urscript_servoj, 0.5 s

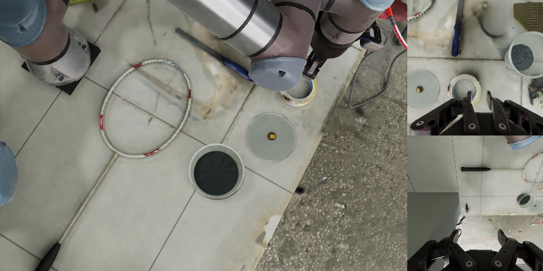R joints 44 -126 111 -94 -70 -42, 374 -266 418, 46 1 -89, 1 100 2, 88. L joints 103 -66 103 -127 -90 14, 540 461 58, 0 0 -100, 0 100 0, 36. Camera 484 62 776, -10 18 -98, 87 50 0
servoj([0.7626, -2.1970, 1.9335, -1.6325, -1.2237, -0.7291]) # right
rq_move(0) # right
servoj([1.7958, -1.1438, 1.8024, -2.2192, -1.5655, 0.2385]) # left
rq_move(150) # left

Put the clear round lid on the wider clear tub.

servoj([1.7651, -1.1545, 1.8187, -2.2273, -1.5657, 0.2084]) # left
rq_move(151) # left
